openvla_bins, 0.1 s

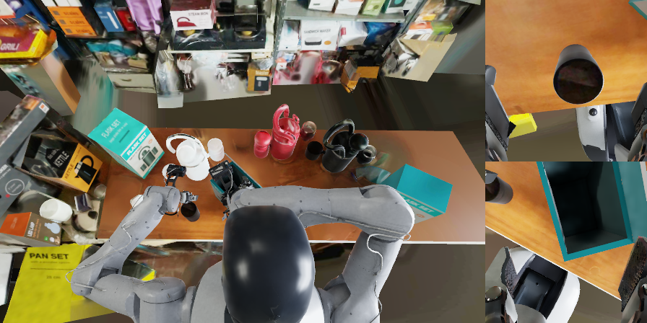R -31 98 948, -23 -11 97, 86 -48 15, 91. L -243 141 1124, 7 8 99, 99 12 -8, 101. Camera 1272, -1 -41 -91

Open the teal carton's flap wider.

123 124 137 133 124 135 190 129 131 130 121 127 127 212
